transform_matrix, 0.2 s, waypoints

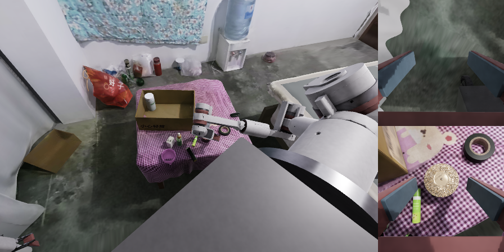R 426 -454 40, 26 -47 -84, -88 -47 -1, 75. L 536 386 -43, 2 -2 -100, -1 -100 2, 78. Base. Head -42 51. Camera 99 -38 781, 46 -41 -79, -67 -74 0
right matrix: 0.391 -0.882 0.263 0.426 -0.745 -0.471 -0.472 -0.454 0.540 -0.012 -0.842 0.040; gripper: 0.075
left matrix: 1.000 -0.008 0.019 0.536 -0.008 -1.000 -0.019 0.386 0.019 0.019 -1.000 -0.043; gripper: 0.078
base: 0.000 0.000 0.000
head: -0.731 0.892

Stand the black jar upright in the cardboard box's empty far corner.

right matrix: 0.393 -0.882 0.259 0.425 -0.744 -0.470 -0.475 -0.456 0.541 -0.006 -0.841 0.036; gripper: 0.042
left matrix: 1.000 -0.007 0.019 0.536 -0.007 -1.000 -0.019 0.386 0.019 0.019 -1.000 -0.042
base: 0.000 0.000 0.001
head: -0.730 0.891
